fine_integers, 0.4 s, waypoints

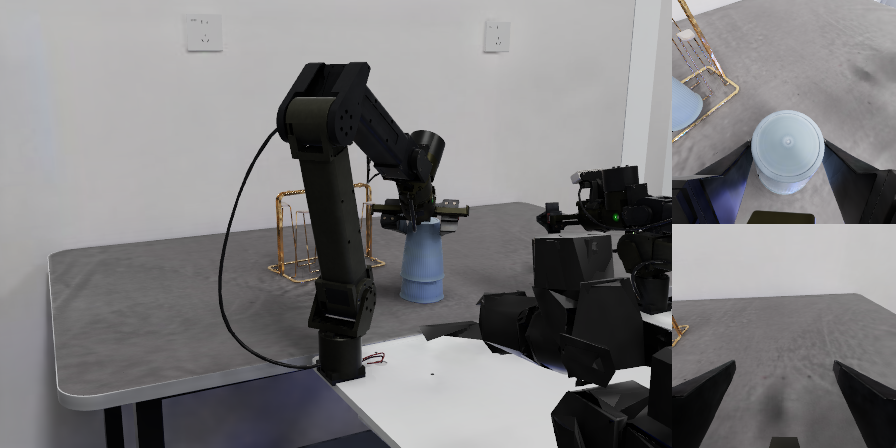R 239 -313 121, 97 -4 -24, -5 -100 -4, 94. L 238 20 130, 57 -50 -65, -65 -76 1, 64. Camera -806 684 449, 88 -41 -24, -42 -91 0
23944,-31274,12111,-24751,1006,-19302,9398,23824,2041,12996,24518,-8907,11228,6366

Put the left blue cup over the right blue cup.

23945,-31274,12117,-24750,1006,-19303,9397,23888,2042,11279,24493,-8987,11245,5046
